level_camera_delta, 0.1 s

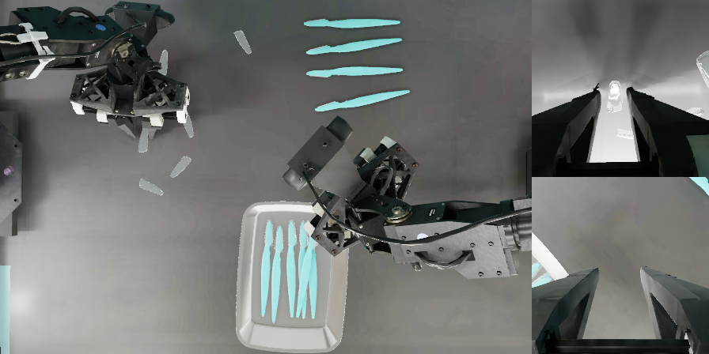R 84 772 7, -21 94 28, 67 -7 74, 26. L -203 856 82, -3 92 -40, 100 0 -9, 18. Camera 870, -2 100 1, 100 2 0

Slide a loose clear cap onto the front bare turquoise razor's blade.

R505507528498479503501 L497502497500499501488
